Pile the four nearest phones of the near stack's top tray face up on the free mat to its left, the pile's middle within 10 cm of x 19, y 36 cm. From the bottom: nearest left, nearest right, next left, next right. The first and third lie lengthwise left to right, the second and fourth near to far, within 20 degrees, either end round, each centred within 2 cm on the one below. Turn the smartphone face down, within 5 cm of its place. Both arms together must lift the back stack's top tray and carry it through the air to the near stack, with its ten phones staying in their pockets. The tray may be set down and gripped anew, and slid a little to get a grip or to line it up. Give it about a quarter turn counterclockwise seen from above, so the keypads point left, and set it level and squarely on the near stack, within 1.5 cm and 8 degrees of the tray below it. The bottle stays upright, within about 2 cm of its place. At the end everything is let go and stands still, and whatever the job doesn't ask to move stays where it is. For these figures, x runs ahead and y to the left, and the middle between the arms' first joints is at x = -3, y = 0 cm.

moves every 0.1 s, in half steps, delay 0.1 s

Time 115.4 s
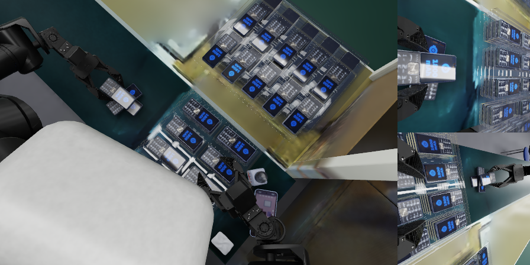C580 R508685258453563562580500560070e541631133 L431716320556571457439500421055e363625286

L517524483e509514495
L505508496
hold
hold
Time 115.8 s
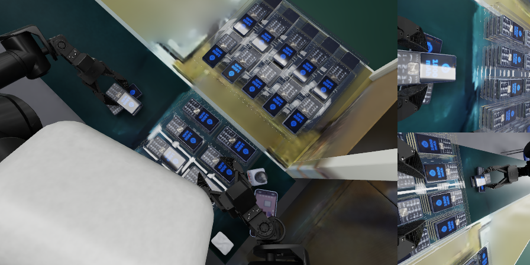C580 R508685258453563562580500560070e541631133 L434720317556570457439500421055e364627285

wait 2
L500500500500500500514
L500500500500500500510
L500500500500500500508
hold
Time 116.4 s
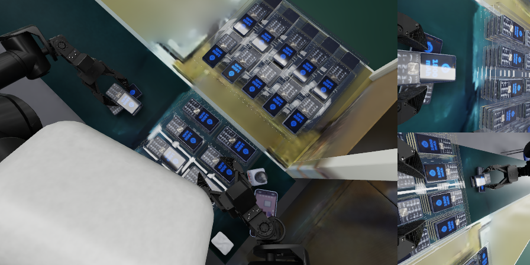C580 R508685258453563562580500560070e541631133 L434720317556570457439500421063e364627285

L500488500
L500476500
L500468500
L497466500
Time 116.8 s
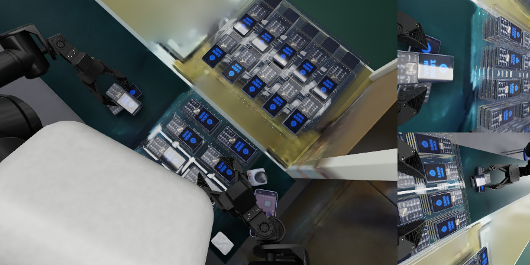C580 R508685258453563562580500560070e541631133 L434717317556570457439500421064e363626285

L499468498
L500468500
L500468500
L498474501
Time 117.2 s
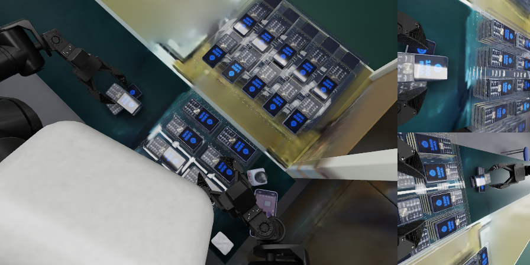C580 R508685258453563562580500560070e541631133 L434711317556570457439500421064e360623284

L497486500
L497494500
hold
hold
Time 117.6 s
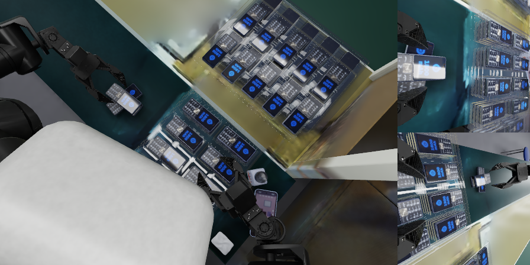C580 R508685258453563562580500560070e540630133 L434709317556570457439500421064e359621283

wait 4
R495510491e494498492
R482536466500494497500e475490474
R460570427496488495500e454480455
R430592389492482496500e441468442
R407592364489478496500e440458441
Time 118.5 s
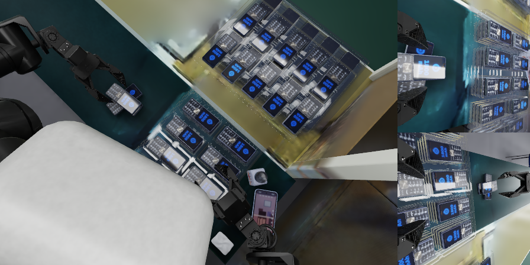C580 R503694249452564560576496565070e535628128 L434709317556570457439500421064e359621283

R406576363486476499500e448456450
R429546400490482503500e466468469
R470520455496494501500e486484486
R494506487
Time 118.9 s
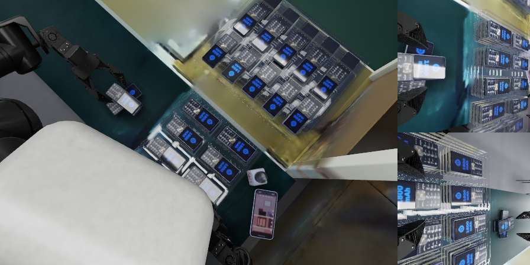C580 R488706228445568549566500575070e527621119 L434709317556570457439500421064e359621283

hold
hold
hold
R502516499e497508503
R499546498500502500500e489522509
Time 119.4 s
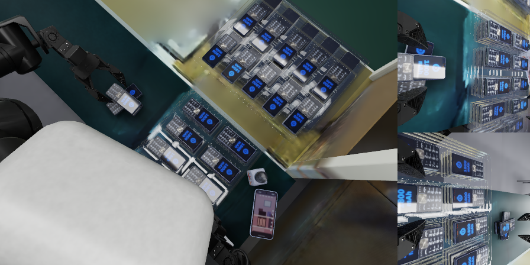C580 R488707227445568549566500575070e526621119 L434709317556570457439500421064e359621283

R497554500e486526512
R497530500e492516506
R498506504
hold
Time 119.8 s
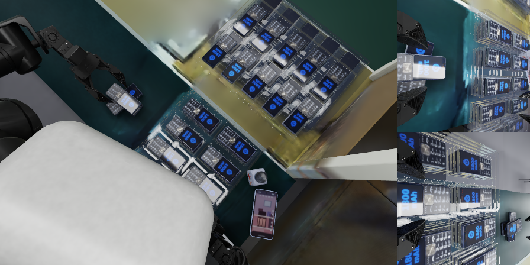C580 R488714227446568549567500574070e524624120 L434709317556570457439500421064e359621283

hold
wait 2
R500500500500502500470
R500500500500502500470
R499500498498500501476
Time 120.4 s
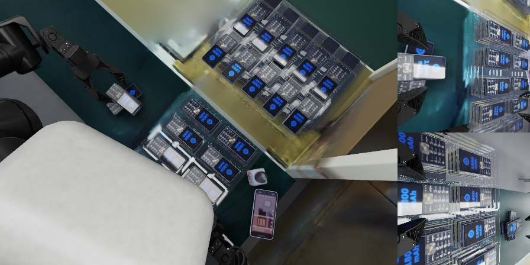C580 R488714227446568549567500574060e524625120 L434709317556570457439500421064e359621283

R499500498498500501486
R500500500500500500486
R502500499500500500486
R502488499
R500476500
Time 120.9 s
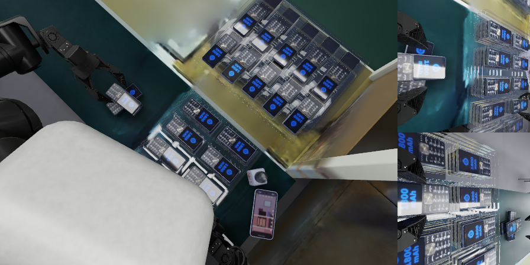C580 R488714227446568549567500574055e524624120 L434709317556570457439500421064e359621283

R498468501
R497468500
R499468498
R499468498
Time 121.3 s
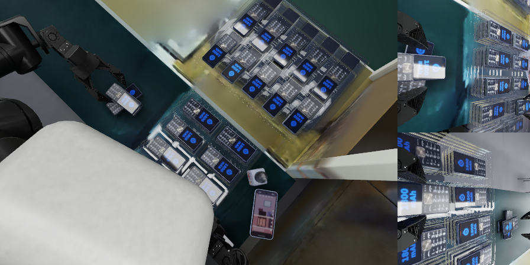C580 R488708227446568549567500574055e525622119 L434709317556570457439500421064e359621283

R499476498
R497488500
R499496498
hold
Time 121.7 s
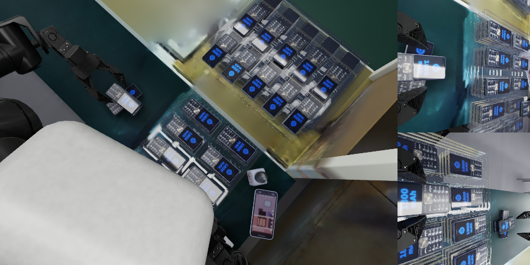C580 R488705227446568549567500574055e526620118 L434709317556570457439500421064e359621283

hold
R498496501
R498496501
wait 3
R504500507e498504501
R515500524499504496490e494520508
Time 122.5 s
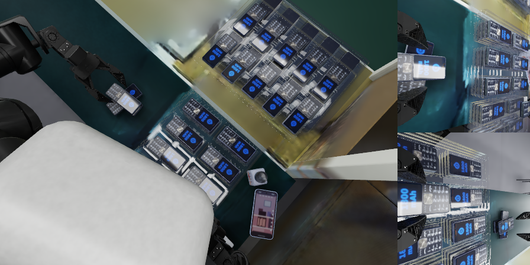C580 R488704227446568549567500574055e526620119 L434709317556570457439500421064e359621283

R527498551498510494490e485540520
R533486577499512496490e484560534
R537474597502514496490e486574548
R537460610503514497490e490582563
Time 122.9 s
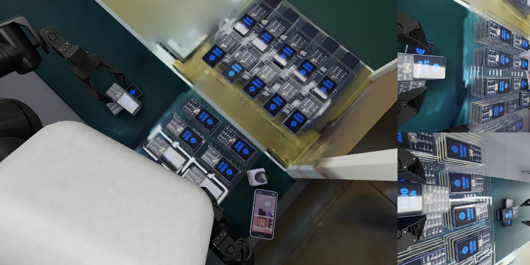C580 R494704237451572550572501569055e524629124 L434709317556570457439500421064e359621283

R530444613506514500490e495582578
R523432611507512502490e500576584
R513428599508510504490e505566587
R504428586508506504490e508552582
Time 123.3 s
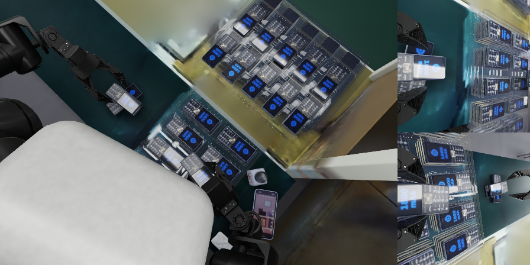C580 R500695257456571555579501562055e523643138 L434709317556570457439500421064e359621283

R497440562505504503490e510538568
R496458542505502503490e506522545
R497480518e501508517
R500496506
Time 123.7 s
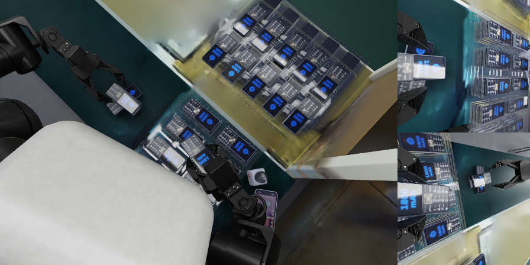C580 R500685267456568558580501560055e525650149 L434709317556570457439500421064e359621283

hold
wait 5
L509500498e501502502
L532498494499500498500e505506506
L562494487497504497500e513514513
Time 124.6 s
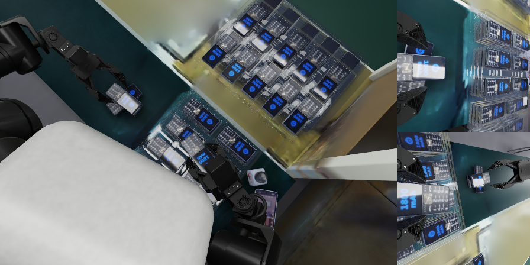C580 R500685267456568559580501560055e524651149 L435709317556570457439500421064e360621284

L591486481496506495500e520520520
L612478471496508495500e525524526
L627470461496512495500e531526531
L634460451499514496500e535526536
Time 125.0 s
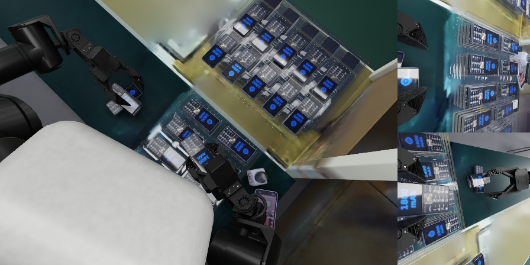C580 R500685268456568559580501560055e524651149 L453706313556568452436498423064e364625288

L633452441500514497500e539522540
L625444429502516499500e540520542
L610440423503516500500e543516545
L595436420504516499500e543512545
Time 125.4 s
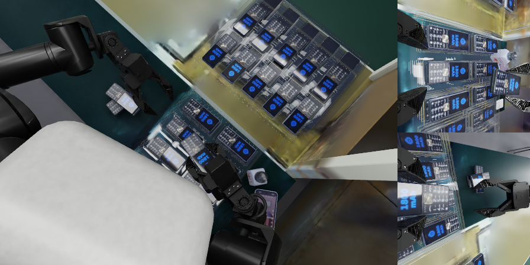C580 R500685268456568559580501560055e524651149 L478697301551568447430497429064e371629295

L574438420507516502500e542506543
L555444422508514504500e540502542
L539448428510514502500e536498540
L523454437510512502500e531496534
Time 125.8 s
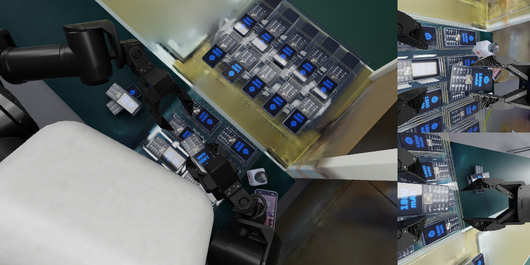C580 R500685268456568559580501560055e524651149 L491686286544572446424498435064e379630304

L512462448510510502500e527494529
L505470459510508502500e523494525
L500480472507506502500e517494517
L499486483e509496511
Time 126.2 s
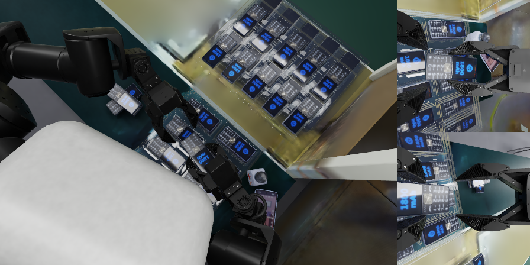C580 R500685268456568559580501560055e524651149 L493679276539576448421499439064e384630309

L500494494e504498505
hold
hold
hold
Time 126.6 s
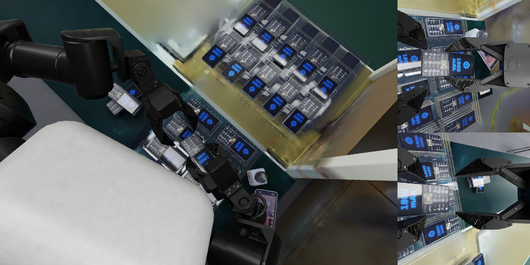C580 R500685268456568559580501560055e524651149 L492678274538576448420500440064e385630310

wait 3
L512516493e514514498
L533544475e538538492
L539552465e543544490
L521528472e529526494
L506508492
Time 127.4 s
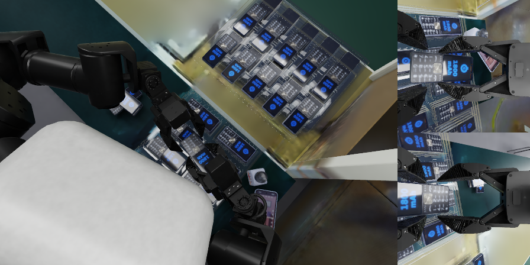C580 R500685268456568559580501560055e524651149 L498685270538576448420500440064e390634309

hold
hold
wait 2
L500500500503500500476
L500500500503500500476
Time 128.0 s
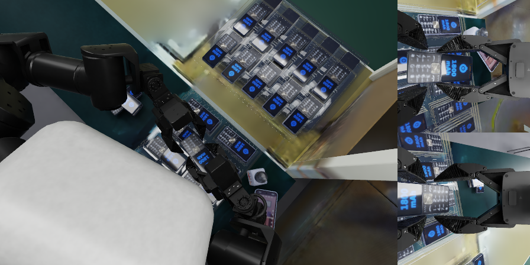C580 R500685268456568559580501560055e524651149 L498686270538577448420500440062e391635309

L500498497500500500481
L500498497500500500486
L500498497500500500486
L500498497500500500486
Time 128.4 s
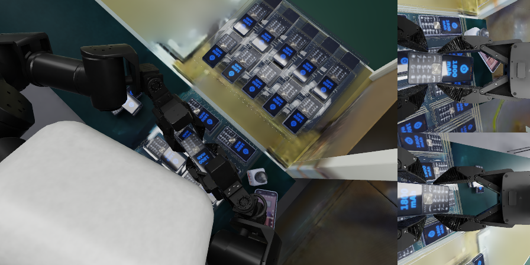C580 R500685267456568558580501560055e524651149 L498686270538577449420500440055e391635309

hold
hold
hold
hold
R500500500500500500538
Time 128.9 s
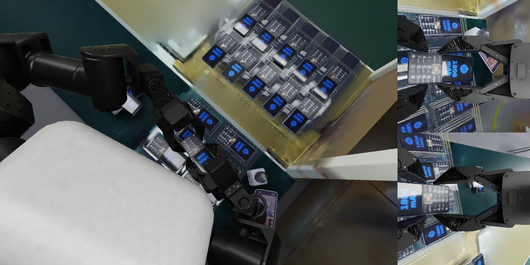C580 R500685267456568558580501560055e524651149 L498686270538577449420500440055e391635309

R500500500500500500538
R499500498500500500532
R499500498500500500514 L498502504
L498502504
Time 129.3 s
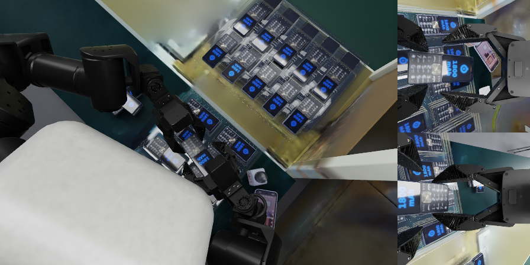C580 R500684268456568559580500560091e524651149 L498685269538577449420500440055e391635309

L498502504
L500502503
L500502503
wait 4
L498502501497498500490e495500497
L497502503494494500490e484502487
L493504504490486498490e471504475
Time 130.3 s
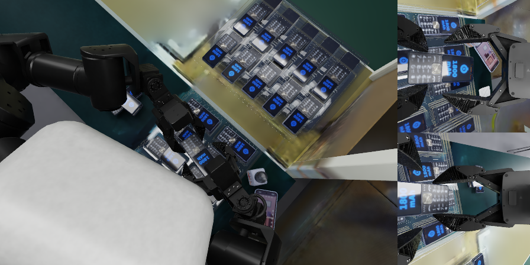C580 R500684268456568559580501560092e524651149 L498686270539576449421500439055e390635308

L490506506486480496490e455502462
L481510511485474497490e446498454
L471514522487470500490e439492449
L462516529487468503490e437484446
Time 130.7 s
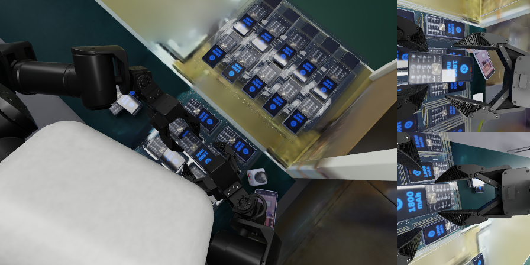C580 R500684268456568559580501560092e524651149 L495687272548571449431495428055e381635301

L456514532488468502490e434476446
L451516536491470502490e438468448
L449518535494472505490e444466455
L453516534497476505490e455466462
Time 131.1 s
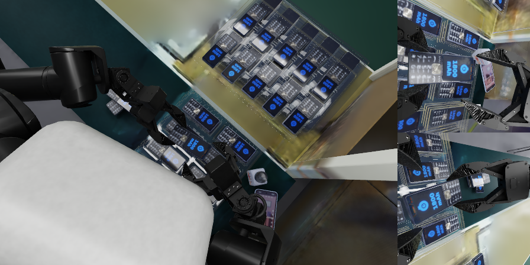C580 R500684268456568559580501560092e524651149 L487690279557569455448489416055e369630291

L462510527498482504490e466472471
L476504515497488503490e479482481
L491500505e491492492
hold
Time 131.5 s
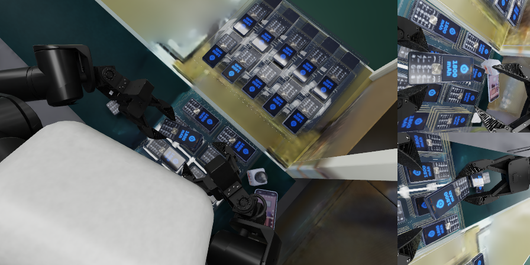C580 R500684267456568559580501560092e524651149 L480693284560570461457486411055e363625287

hold
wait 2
L500502500500496497490e495500491
L502510506498484494490e489500468
L497522518494466492490e480502439
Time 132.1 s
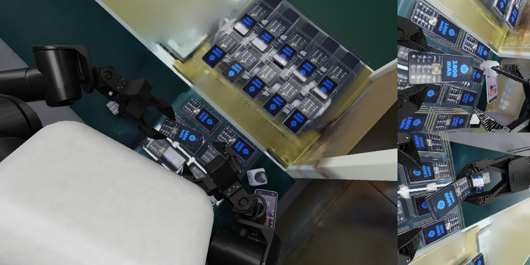C580 R500684267456568559580501560092e524651149 L481693284562569462460487409055e362625284

L481534534494450492490e471494409
L453546550495436497490e466480385
L413558565495424504490e466462372
L369566574499418511490e469442367
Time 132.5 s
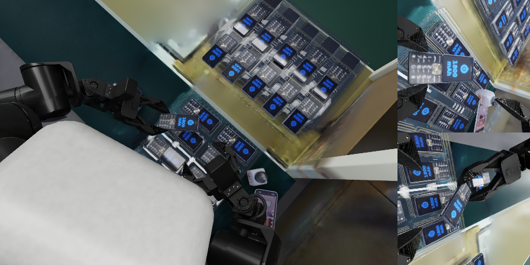C580 R500684267456568559580501560092e524651149 L476699293575565487496485401055e357622266

L326566573504420517490e477426370
L299556559506424523490e488418383
L296540543508434528490e496420404
L324522527508450525490e501432429
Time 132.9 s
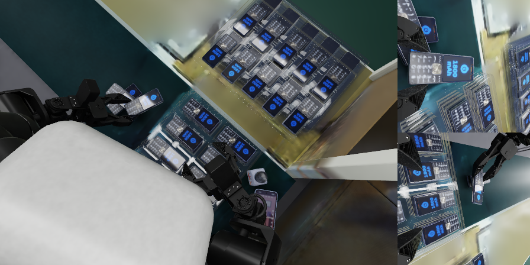C580 R500684267456568559580501560092e524651149 L442711307562573530550492414055e353610243

L387508514506470516490e504456458
L450504503501488507490e501480483
L488500502
L497498503
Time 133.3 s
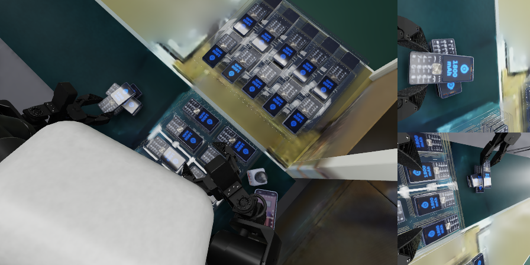C580 R500684267456568559580501560092e524651149 L423713310549577542565500424055e353602235

hold
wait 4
L508512506e501516507
L523534518e504544520
L528540521e505552527
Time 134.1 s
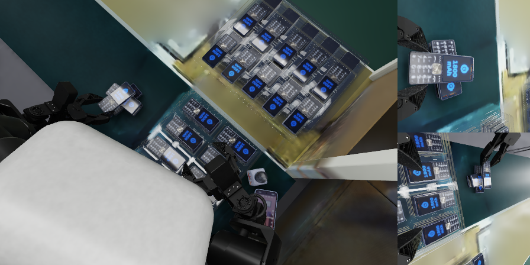C580 R500684267456568559580501560092e524651149 L424715311548577542566500425055e353603235

L520522515e504530517
L507506505
hold
hold
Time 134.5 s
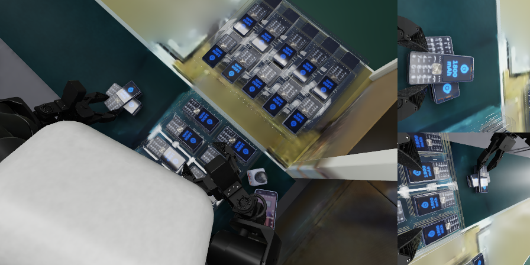C580 R500684267456568559580501560092e524651149 L426718313548577542566500425055e354609238

hold
L500502500500502500514
L500502500500502500510
L500500500500500500508
hold
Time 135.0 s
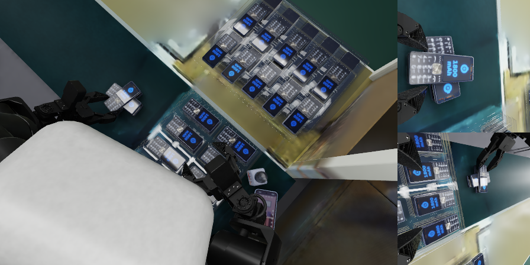C580 R500684267456568559580501560092e524651149 L426718313549577541565500424063e354608238

L503488500
L502476499
L497468500
L494470500
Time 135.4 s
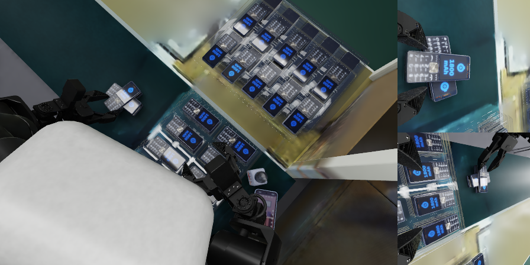C580 R500684267456568559580501560092e524651149 L427715313549577541565499424064e353607238

L497472500
L497484500
L497496500
hold
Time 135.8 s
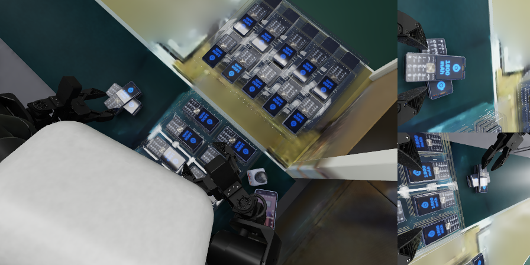C580 R500684267456568559580501560092e524651149 L427711313549577542565500424064e353604237

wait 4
R498498504502498499500e503500503
R499492514506494495500e512500508
R499484527513488487500e524500516
R499478540517482480500e535500526
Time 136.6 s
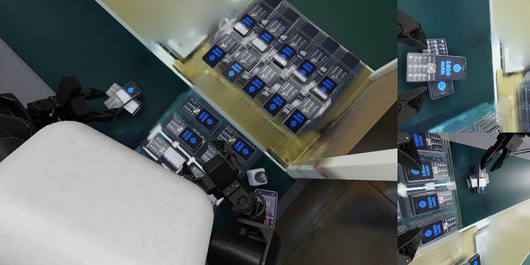C580 R499683269456567559578496562092e526651151 L427711313549577541565500424064e353604237

R494472549522478476500e544500534
R489466556527472473500e553496539
R484462555530466467500e562490542
R481464552532462463500e568482547
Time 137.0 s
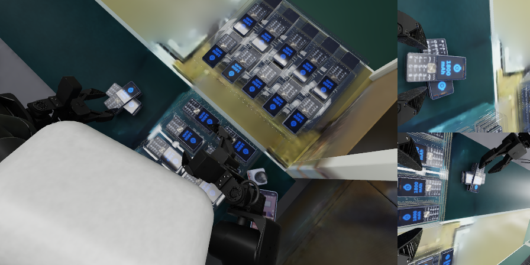C580 R497677279457564563563472572092e535650157 L427711313549577541565500424064e353604237

R475468545532456460500e574476548
R473476536534452456500e576466551
R474486525533450452500e579456551
R479502510529448450500e580448548
